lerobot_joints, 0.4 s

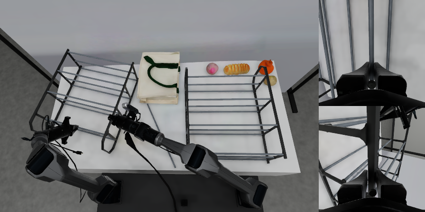R joints 59 149 -127 4 11 80, 325 319 180, 40 79 -47, 11 46 88, 15. L joints 54 113 -64 -44 42 13, 303 546 99, 48 -17 -86, -83 23 -51, 7. Camera 18 7 1084, 38 8 -92, 2 -100 -8
{"right_j1.pos": 58.8, "right_j2.pos": 148.9, "right_j3.pos": -127.0, "right_j4.pos": 3.8, "right_j5.pos": 10.8, "right_j6.pos": 80.2, "right_grip.pos": 15, "left_j1.pos": 53.6, "left_j2.pos": 113.1, "left_j3.pos": -63.8, "left_j4.pos": -44.4, "left_j5.pos": 42.5, "left_j6.pos": 12.6, "left_grip.pos": 7}

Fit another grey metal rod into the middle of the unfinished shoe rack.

{"right_j1.pos": 58.8, "right_j2.pos": 149.4, "right_j3.pos": -129.0, "right_j4.pos": 2.6, "right_j5.pos": 14.1, "right_j6.pos": 81.5, "right_grip.pos": 0, "left_j1.pos": 53.4, "left_j2.pos": 112.8, "left_j3.pos": -63.7, "left_j4.pos": -44.0, "left_j5.pos": 42.1, "left_j6.pos": 12.2, "left_grip.pos": 0}
